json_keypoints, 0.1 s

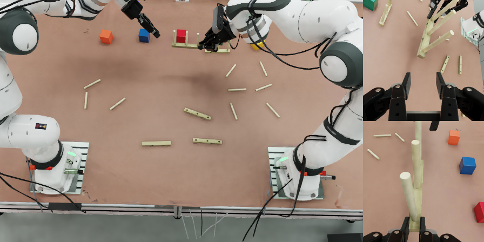R 483 -90 205, 5 70 -71, 100 -7 0, 17. L 506 108 248, -31 -67 -67, -83 -16 54, 43. Camera -315 0 1169, 40 -1 -91, 2 -100 2
{"right": {"points": [476.7, -174.7, 289.8, 464.2, -88.8, 204.9, 501.0, -91.4, 204.9]}, "left": {"points": [543.0, 188.8, 328.4, 479.8, 103.3, 264.5, 531.7, 113.3, 230.6]}}

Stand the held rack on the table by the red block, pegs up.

{"right": {"points": [478.4, -173.9, 288.1, 476.6, -88.7, 203.0, 496.8, -90.7, 203.0]}, "left": {"points": [531.5, 178.6, 338.9, 477.6, 98.9, 260.6, 537.6, 103.1, 240.7]}}
